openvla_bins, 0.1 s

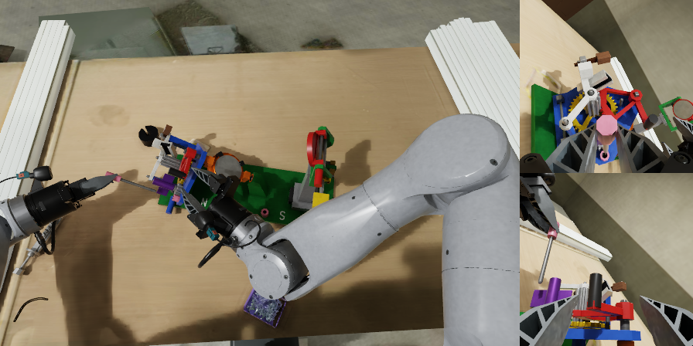R -140 17 630, -70 -59 40, 49 -81 -34, 50. L -313 14 675, 81 -41 42, 42 -9 -90, 13. Camera 757, 0 -46 -89

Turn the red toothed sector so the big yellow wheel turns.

128 128 128 127 128 128 154 128 128 128 128 128 128 0
